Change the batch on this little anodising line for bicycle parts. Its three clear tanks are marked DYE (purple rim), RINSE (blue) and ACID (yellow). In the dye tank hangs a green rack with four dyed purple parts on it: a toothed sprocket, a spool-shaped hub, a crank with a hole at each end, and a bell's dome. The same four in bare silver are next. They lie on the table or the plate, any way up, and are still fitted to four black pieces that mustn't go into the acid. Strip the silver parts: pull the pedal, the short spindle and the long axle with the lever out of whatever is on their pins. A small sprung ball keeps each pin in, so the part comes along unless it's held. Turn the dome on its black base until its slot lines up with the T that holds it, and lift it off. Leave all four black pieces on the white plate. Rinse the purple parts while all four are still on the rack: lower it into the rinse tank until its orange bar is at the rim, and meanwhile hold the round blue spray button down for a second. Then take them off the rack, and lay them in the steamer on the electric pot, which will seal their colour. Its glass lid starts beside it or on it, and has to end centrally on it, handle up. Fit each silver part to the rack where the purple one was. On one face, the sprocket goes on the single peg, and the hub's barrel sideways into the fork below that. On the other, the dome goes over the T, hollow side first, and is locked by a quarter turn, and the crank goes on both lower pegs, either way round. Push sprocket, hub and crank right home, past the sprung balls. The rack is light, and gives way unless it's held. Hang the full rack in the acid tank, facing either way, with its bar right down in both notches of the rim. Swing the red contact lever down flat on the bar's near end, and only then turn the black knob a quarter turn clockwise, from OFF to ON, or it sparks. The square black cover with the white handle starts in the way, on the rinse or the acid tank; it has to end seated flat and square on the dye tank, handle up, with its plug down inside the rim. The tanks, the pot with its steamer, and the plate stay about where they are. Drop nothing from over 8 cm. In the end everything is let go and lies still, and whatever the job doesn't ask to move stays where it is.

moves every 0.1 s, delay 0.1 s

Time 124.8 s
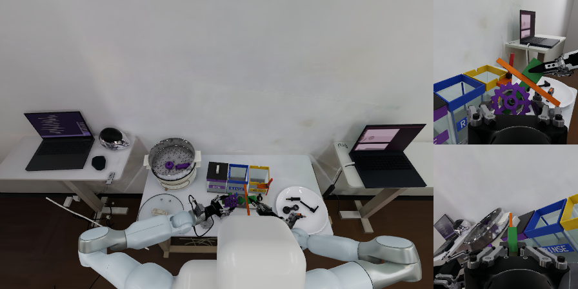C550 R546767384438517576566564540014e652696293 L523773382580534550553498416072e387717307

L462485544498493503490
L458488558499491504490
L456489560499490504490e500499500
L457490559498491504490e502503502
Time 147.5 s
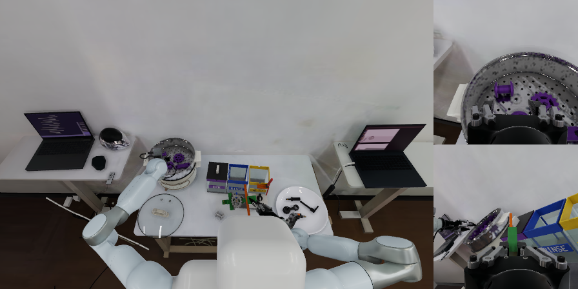C550 R547767384438517576566564540014e652696292 L420773453487570570599503516063e392714317

L540478449490515502505e482473483
L540483451490515501505e484457489
L538488452490514502500
L537500455491513503500
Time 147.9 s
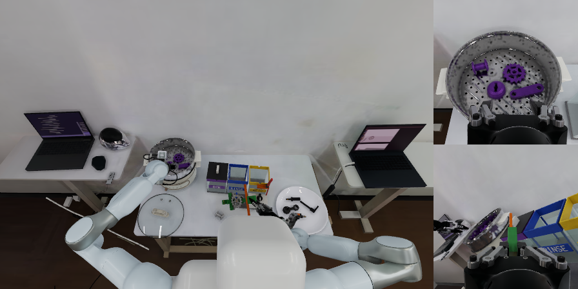C550 R547767384438517576566564540014e652696292 L436766432499580560600504496068e386703311

L538508459492512503500
L541523462492510502500
L543529466492510502500
L546538467492509501500e511496519
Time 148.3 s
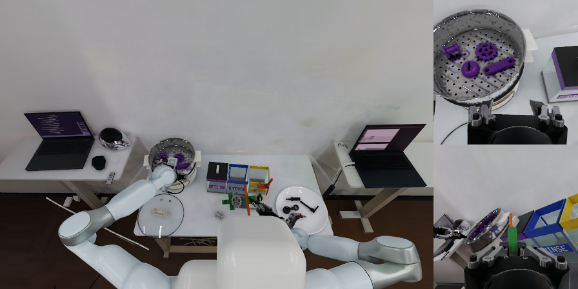C550 R547767384438517576566564540014e652696292 L452770417505586551598506480069e385692313

L545543468493508501500e514496523
L544543469493508502500
L543542469493509502500
L544543468493509501500
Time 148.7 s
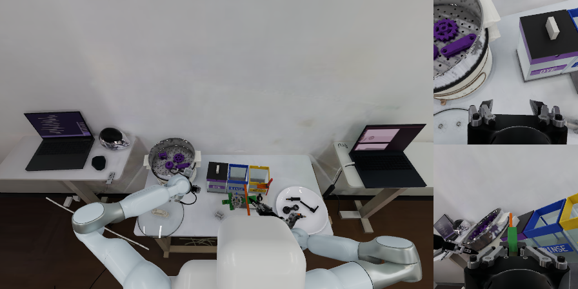C550 R547767384438517576566564540014e652696292 L470786405509590542595505469069e392693322

L543544468493508501500
L544544469493508501500e529507530
L543544470493507502500e533507531
L539543471493507502500
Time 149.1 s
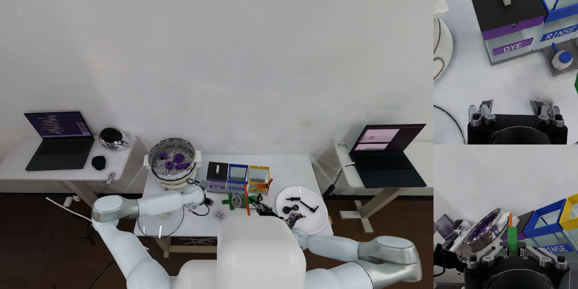C550 R547767384438517576566564540014e652696292 L489802392513594532591502458069e401698332

L540542472494507501500
L529534478495506501500
L520524484496504501500e524502516
L506512494e514495510
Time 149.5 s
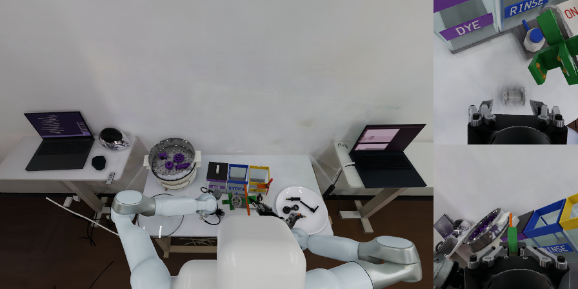C550 R547767384438517576566564540014e652696292 L503816382514596523586499450069e413703340

L499504500
L497501503
L498501501
L498501500
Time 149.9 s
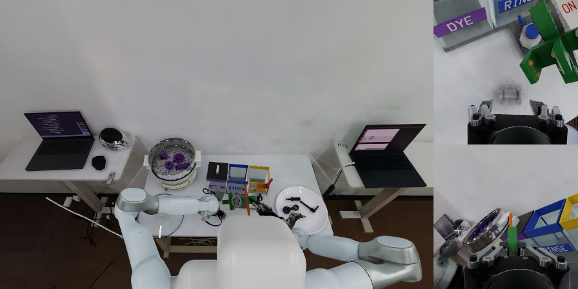C550 R547767384438517576566564540014e652696292 L504818381514597522586499449069e416702343

L498501500
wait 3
L501506503
L502512505
L504524506500499501500
L504532507e520510509
L503528504e518506508
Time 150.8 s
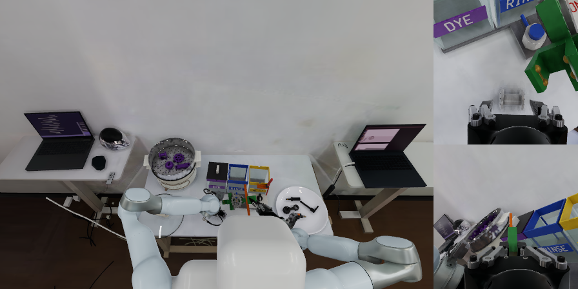C550 R547767384438517576566564540014e652696292 L505822384513596523586500450069e418704344

L499519504
L500509502500500501460
L500504499500500500460
L500501499500500500460
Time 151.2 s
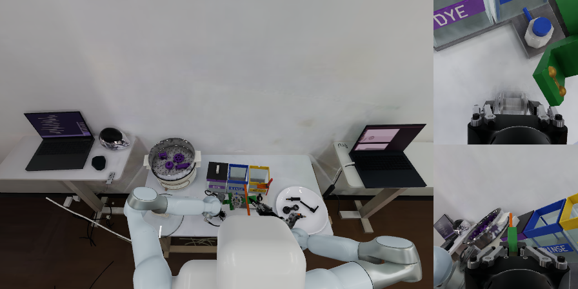C550 R547767384438517576566564540014e652696292 L506830385513597523587500450059e423706346

L500501498500500500460e503495503
L501501498500500500460e504495503
L500502497500501500460
L500501497
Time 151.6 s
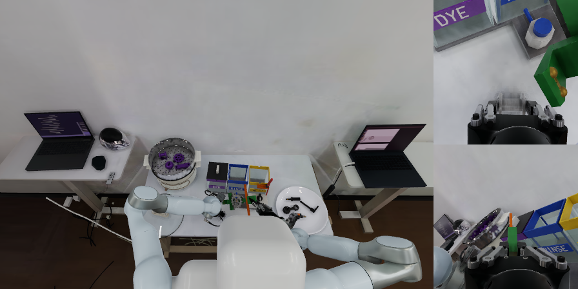C550 R547767384438517576566564540014e652696292 L506830386513596523587501450050e424705346

L500501497
L500501498
L500501498
L500492498
L500482498
L492462501505508499490
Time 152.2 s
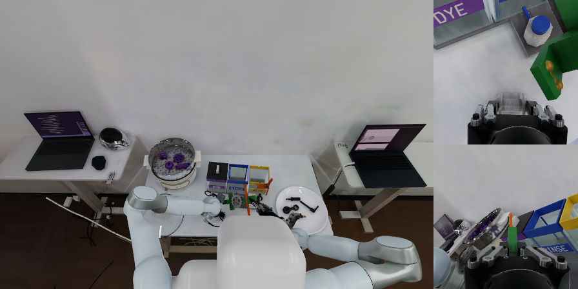C550 R547767384438517576566564540014e652696292 L506829384513597522587500450050e422703345

L485448504511515497490
L473445499517523496490
L468447494520530495490
L477450490521532495490
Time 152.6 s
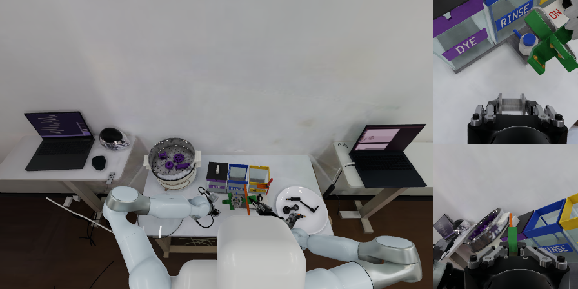C550 R547767384438517576566564540014e652696292 L500813386522592533575506434050e410693339

L491449492522532494490
L513448492521532494490
L524449495521531495490
L535458500519528495490
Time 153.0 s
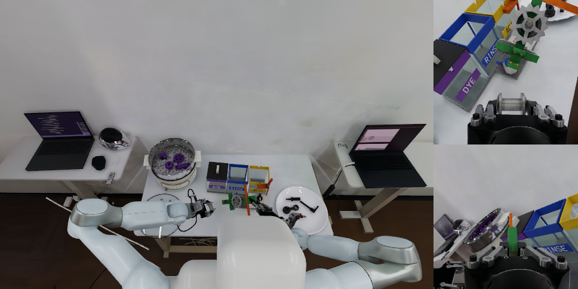C550 R547767384438517576566564540014e652696292 L498790382551575543533529410050e391682321

L535471503516523496490
L526490507510513498490e508505512
L516503510504504499490e508510513
L508505507
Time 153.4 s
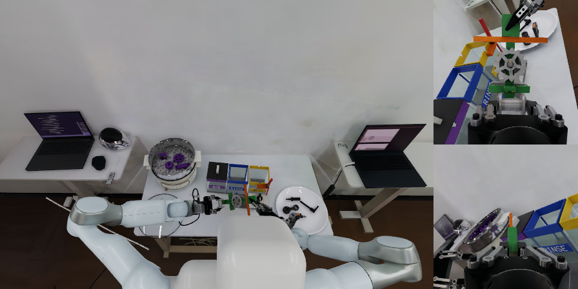C550 R547767384438517576566564540014e652696292 L510781382565564540511545411050e392680322

L504500504
L501497503
L501497503
L501497503
L501497503
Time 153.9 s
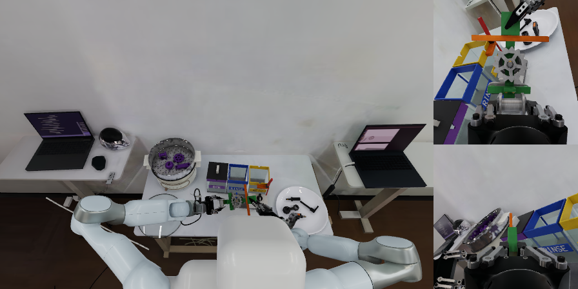C550 R547767384438517576566564540014e652696292 L511783383565564540511545411050e393681324

L501498502
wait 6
L502501500
L505502501
L507506503499500501490
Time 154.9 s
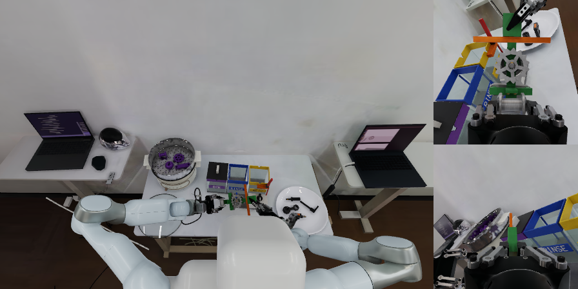C550 R547767384438517576566564540014e652696292 L512782383566564540511545411050e394681324

L508510504
L508511506
L508512505
L508511505
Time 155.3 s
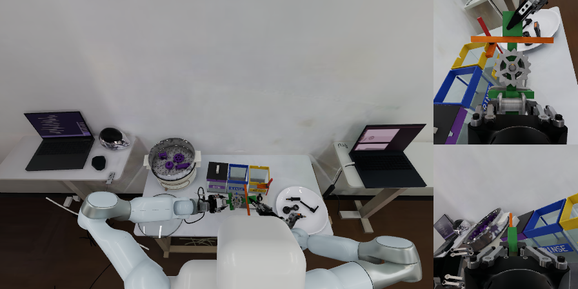C550 R547767384438517576566564540014e652696292 L515784385565564540510545411050e397682328

L509511505
L507508504
L505506502
L502503501
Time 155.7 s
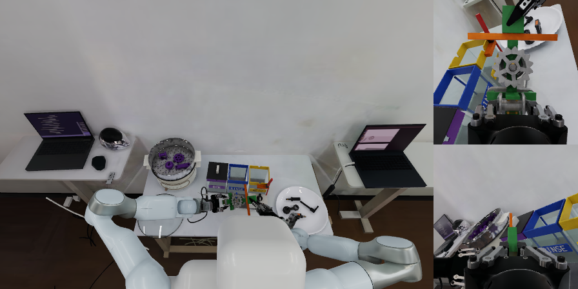C550 R547767384438518576567563539014e652696292 L519788387565565540510545411050e401684332

L501502500
R498499499 L500502499
R498499499
R498499499
R499499499
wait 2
L500501500500500500517
L500501500500500500517
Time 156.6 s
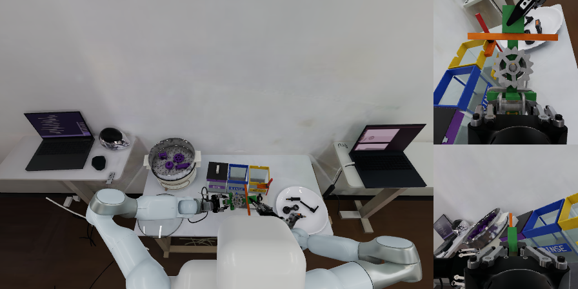C550 R547767384438518577567563539014e652696292 L519789388565564540511544411050e401685332

L499500500500500500515
R504502503 L499499500500500500505
R504502503
R503502502
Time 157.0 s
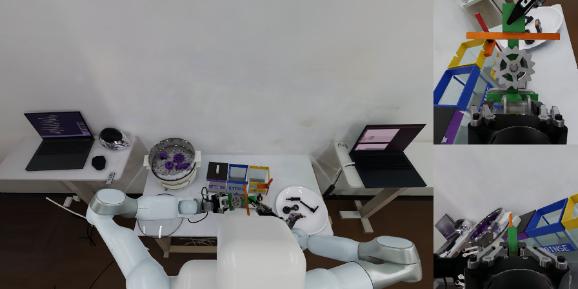C550 R546767383437517576566564540014e652696292 L519789387565564540511544411066e401685333

R502501502
hold
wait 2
R504494509498502497490 L487487491
R507487517497504493490 L473473482
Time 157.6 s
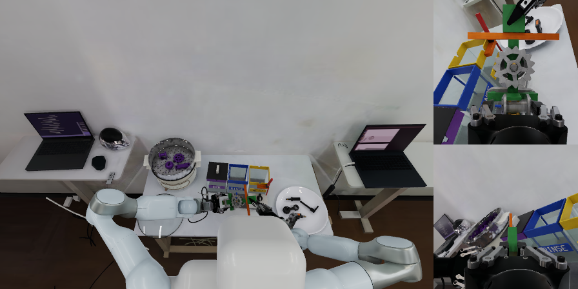C550 R547767384438518576566564540014e652696292 L519789388565564540511544411066e401685332

R511469533496507488490 L480480487
R514458544494509483490 L495492495
R517449554494510481490 L501500498
R516450556494510480490e492486525
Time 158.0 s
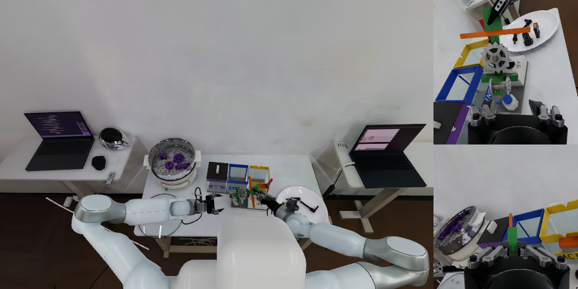C550 R553763395451538579581554525014e653691290 L512782383565564540511544411066e394681324

R514458559494509479490e483484543
R515466561493510478490
R515477562491510476490
R513480564492510476490
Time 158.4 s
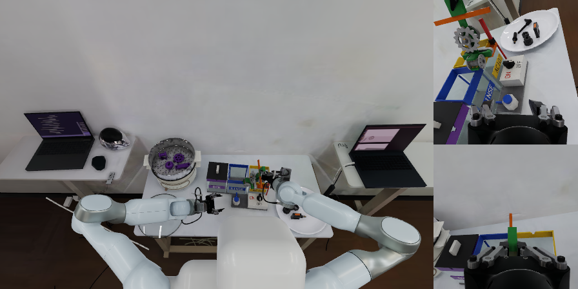C550 R565750419483563576597524501014e646683307 L512782383565564540511544411066e394681324

R508486551494507482490e459486553
R503491536496505487490e468495538
R499498517498503494490
R498502506
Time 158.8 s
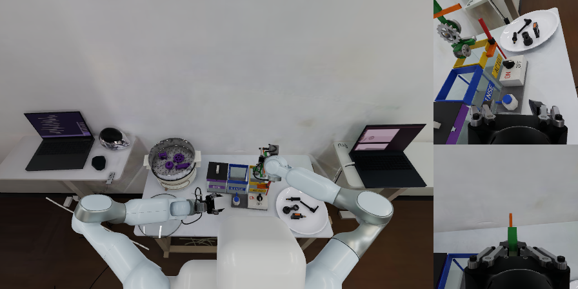C550 R569745436506570571599502490014e633677325 L512782383565564540511544411066e394681324

R498501501
hold
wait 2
R501502500498500499490
R501503499
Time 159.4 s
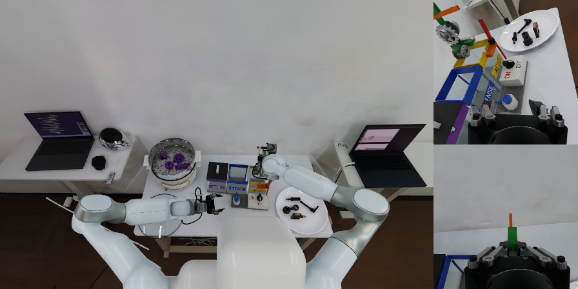C550 R569745437507570571599500490014e631676327 L512782383565564540511544411066e394681324

R501508499497500500490
R501514499496500500490
R500524499
R500530499
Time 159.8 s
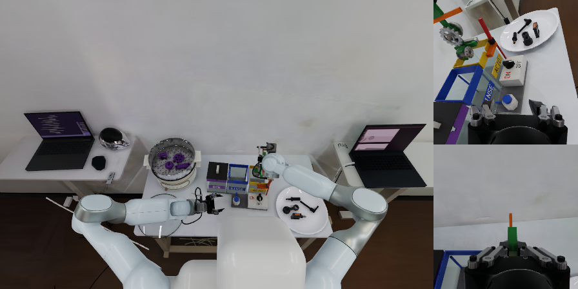C550 R569748437507573568599500489014e631677328 L512782383565564540511544411066e394681324

R501539498
R501543499
R501548498e498528505
R501550497e498531505
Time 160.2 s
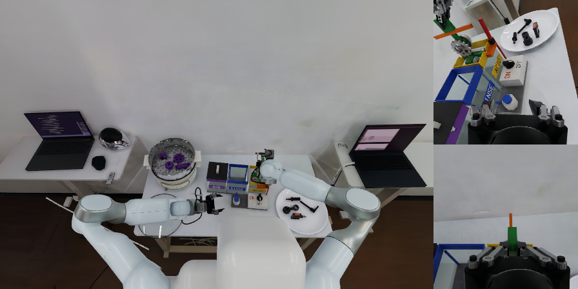C550 R569762437507573568599500490014e629683330 L512782383565564540511544411066e394681324

R500550497
R500548497
R500538497
R501529497
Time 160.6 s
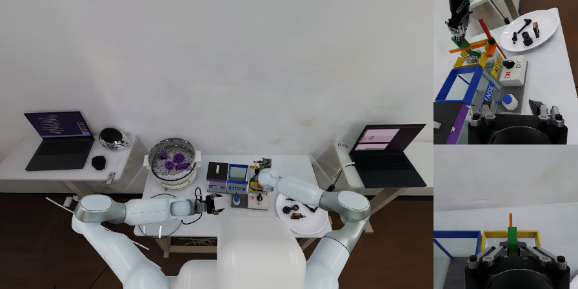C550 R569780437507574567599500489014e628692332 L512782383565564540511544411066e394681324

R500517499e499513501
R500512499e499511500
R500507499
R501503500
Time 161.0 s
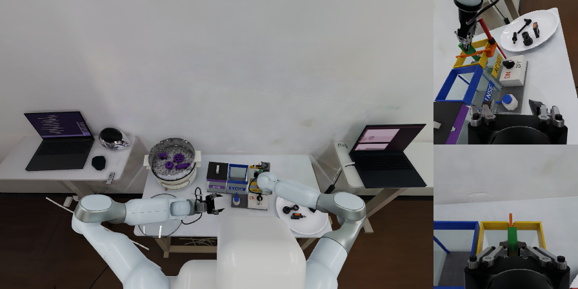C550 R569786437507574567599500490014e627696333 L512782383565564540511544411066e394681324

R501503499
R501503499
R501502499
R501502499
R501502499
R501502499
R501502499
R501502499500500499529
R501502498500500499529
R499494492499500500525
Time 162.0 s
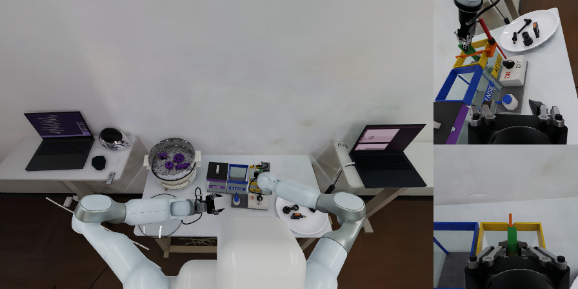C550 R569786437508574567599499490026e628696332 L512782383565564540511544411066e394681324

R498484487500499500508
R500464479500499500491
R504450472500500500490
R514440473501500501461e530485468
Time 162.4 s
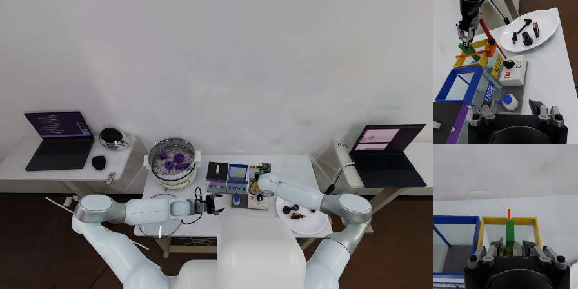C550 R569779430508575566599498490037e631694328 L512782383565564540511544411066e394681324

R524439474500500501466e533488461
R537471470499501502478
R541501465499501502500
R535523469
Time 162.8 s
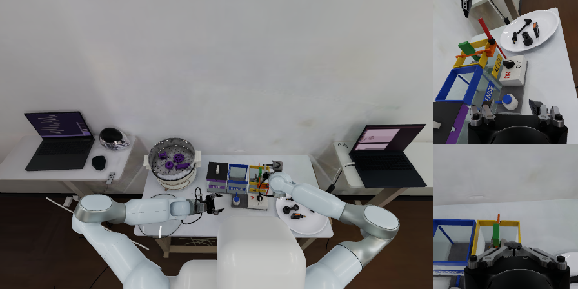C550 R578764418506575565600500491000e642690315 L512782383565564540511544411066e394681324

R524525479
R510515489
R504506494
hold
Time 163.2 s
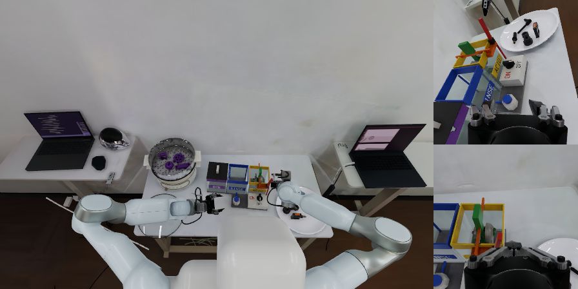C550 R586771411507577564599500490000e647692306 L512782383565564540511544411066e394681324

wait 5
R501503504
R502508507
R496511510
R489511510
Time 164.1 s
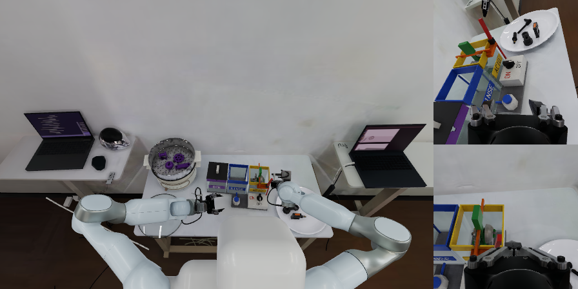C550 R586772413507576565599500490000e647692307 L512782383565564540511544411066e394681324

R478505507
R471501503
R466501503
R466504503
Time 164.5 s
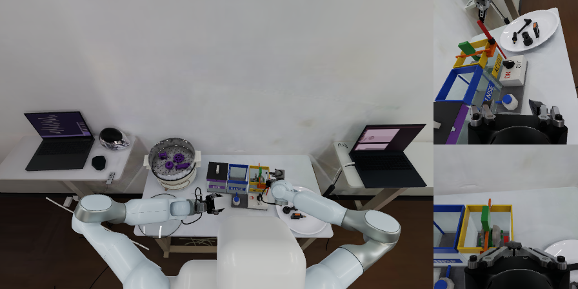C550 R579774415507576564599499489000e643693314 L512782383565564540511544411066e394681324

R469511502e485513520
R471515502e485516518
R475520501
R480522500
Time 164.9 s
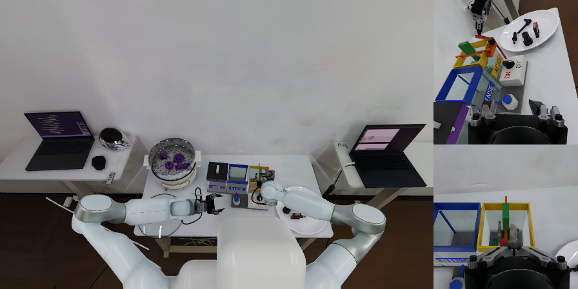C550 R568778416507576565599500489000e637697322 L512782383565564540511544411066e394681324

R486522500
R490523499
R494519499
R495514498
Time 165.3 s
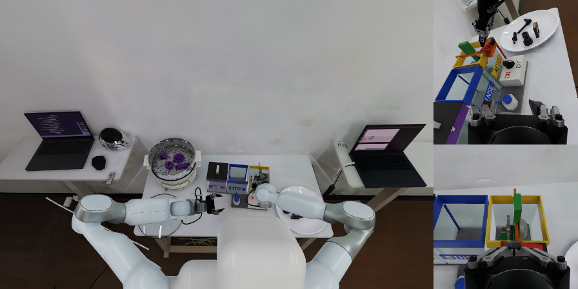C550 R564785417507576565599500490000e634700326 L512782383565564540511544411066e394681324

R497507499
R498504499
R500503500
R500502500
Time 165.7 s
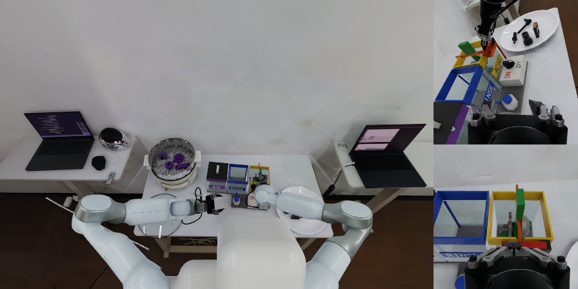C550 R563787417507576564599500490000e633701327 L512782383565564540511544411066e394681324

R500502499
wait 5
R499492496
R499484492
R502478485501496501500
R505476481502493501500
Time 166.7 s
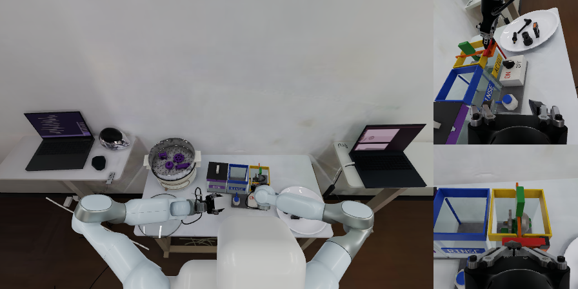C550 R562785414506577564600499492000e634700325 L512782383565564540511544411066e394681324

R518508479503485501500
R526540478505477501500
R541564471502477499500e533513443
R542565471502477499500e524513450
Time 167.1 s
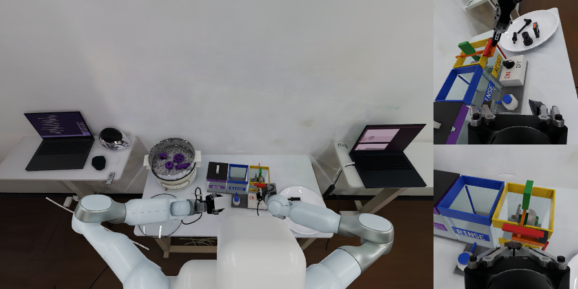C550 R565790406486572568598501520000e644700311 L512782383565564540511544411066e394681324

R536549480501485500500
R529536484500491499500
R512514495501495500500
R508505499
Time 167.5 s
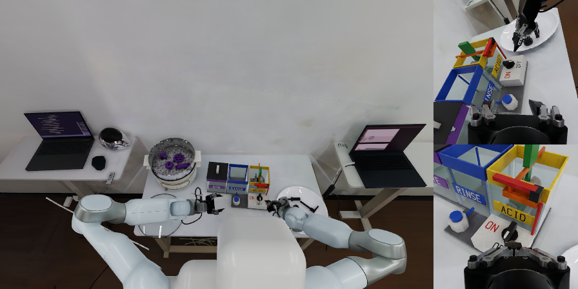C550 R574807399471571564591500541000e649703299 L512782383565564540511544411066e394681324

R502498502
R501498502
R501498502
R501498502
R501498501
R501499501
